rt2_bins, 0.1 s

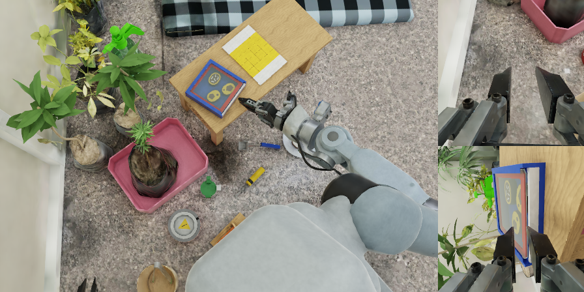R 379 -312 284, 90 23 -38, -37 -9 -93, 14. L 271 314 250, 58 -41 -71, -58 -82 0, 23. Camera 96 18 1436, 19 -16 -97, -65 -76 0

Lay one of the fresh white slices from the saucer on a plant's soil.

0 127 128 129 128 128 128 220 128 128 128 128 128 128 195
